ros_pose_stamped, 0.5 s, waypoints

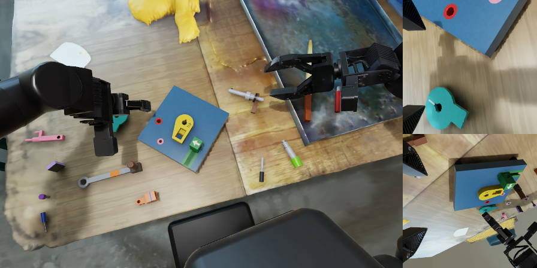R 448 -225 169, 33 82 -47, 49 28 82, 77. L 516 180 57, 31 -16 -94, 21 97 -10, 103. Camera 170 38 709, 31 -8 -95, -25 -97 0
right_pose: {position: {x: 0.4478, y: -0.2249, z: 0.1694}, orientation: {x: 0.313, y: 0.800, z: 0.512, w: 0.007}}
right_gripper: {position: 0.0766}
left_pose: {position: {x: 0.5162, y: 0.1799, z: 0.0574}, orientation: {x: 0.097, y: 0.979, z: -0.067, w: 0.167}}
left_gripper: {position: 0.1030}

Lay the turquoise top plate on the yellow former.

right_pose: {position: {x: 0.4479, y: -0.2250, z: 0.1695}, orientation: {x: 0.313, y: 0.800, z: 0.513, w: 0.006}}
right_gripper: {position: 0.0771}
left_pose: {position: {x: 0.5324, y: 0.2486, z: 0.0463}, orientation: {x: 0.169, y: 0.983, z: 0.009, w: 0.076}}
left_gripper: {position: 0.1027}
